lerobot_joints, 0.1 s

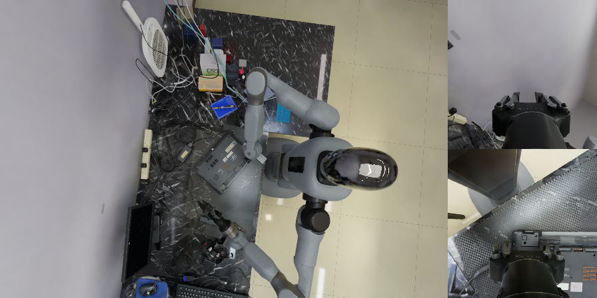R joints 28 69 -96 119 16 -31 -47, 255 -34 25, -6 7 -100, 55 83 3, 64. L joints 148 2 -73 -109 -135 -22 53, 498 239 382, 71 -61 35, -62 -31 72, 35. Camera 415 42 1419, 1 -7 -100, -99 -14 0
{"right_j1.pos": 28.3, "right_j2.pos": 69.0, "right_j3.pos": -96.4, "right_j4.pos": 118.8, "right_j5.pos": 15.5, "right_j6.pos": -31.2, "right_j7.pos": -46.7, "right_grip.pos": 63, "left_j1.pos": 148.1, "left_j2.pos": 1.5, "left_j3.pos": -73.5, "left_j4.pos": -109.5, "left_j5.pos": -135.1, "left_j6.pos": -22.1, "left_j7.pos": 52.7, "left_grip.pos": 34}

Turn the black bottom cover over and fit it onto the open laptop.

{"right_j1.pos": 28.3, "right_j2.pos": 69.0, "right_j3.pos": -96.4, "right_j4.pos": 118.7, "right_j5.pos": 15.5, "right_j6.pos": -31.2, "right_j7.pos": -46.6, "right_grip.pos": 28, "left_j1.pos": 148.1, "left_j2.pos": 1.5, "left_j3.pos": -73.5, "left_j4.pos": -109.5, "left_j5.pos": -135.1, "left_j6.pos": -22.1, "left_j7.pos": 52.7, "left_grip.pos": 35}
